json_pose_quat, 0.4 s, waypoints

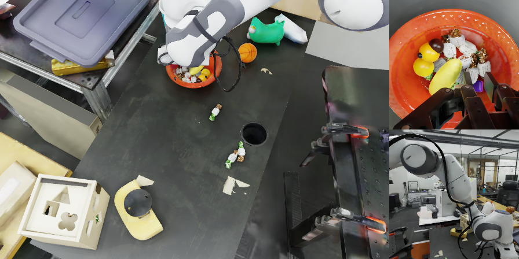R 570 -390 54, 0 -9 -100, 100 1 0, 22. Camera 503 243 868, 2 -45 -89, -100 -7 1
{"arm": {"position": [0.570, -0.390, 0.054], "rotation": [0.034, 0.703, 0.710, -0.032], "gripper": 0.022}}

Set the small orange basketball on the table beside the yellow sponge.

{"arm": {"position": [0.428, -0.454, 0.100], "rotation": [0.009, 0.705, 0.710, -0.006]}}
